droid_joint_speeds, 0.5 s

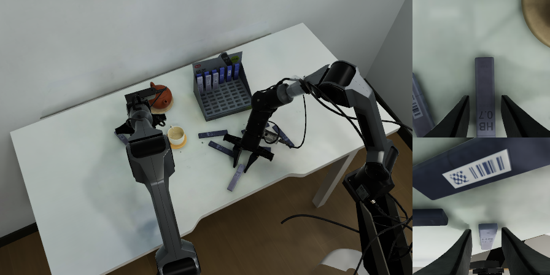R joints 40 123 -67 48 50 46, 234 -12 16, -34 49 -80, -82 -57 0, 32. L joints -1 131 -92 1 34 -9, 507 217 17, 36 -4 -93, -10 -99 0, 31. Camera -250 365 1123, 48 -25 -84, -46 -89 0

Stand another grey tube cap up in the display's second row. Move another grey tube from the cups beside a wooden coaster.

[0.00, -0.01, -0.01, 0.02, 0.01, 0.01, 0.91, 0.00, 0.00, 0.00, 0.00, 0.00, -0.01, 0.91]
